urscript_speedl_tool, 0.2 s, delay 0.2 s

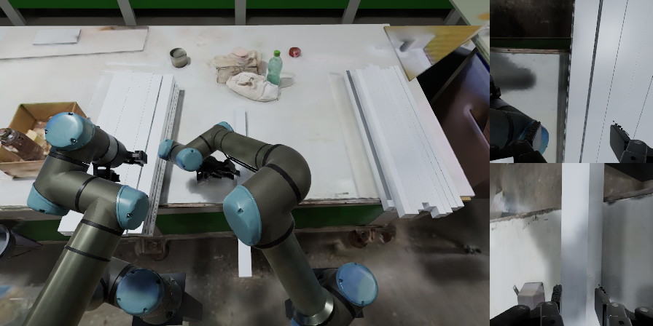R -24 1011 554, 76 64 2, -64 77 -2, 35. L -331 717 430, -2 94 34, -100 0 -4, 70. Camera 1059, 2 86 52, 100 -2 0

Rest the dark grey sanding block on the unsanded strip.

speedl(in_tool([-0.066, -0.163, 0.011, -0.86, -0.16, -0.27]), a=5) # right
rq_move(37) # right
speedl(in_tool([0.000, 0.000, 0.000, 0.00, 0.00, 0.00]), a=5) # left
rq_move(52) # left
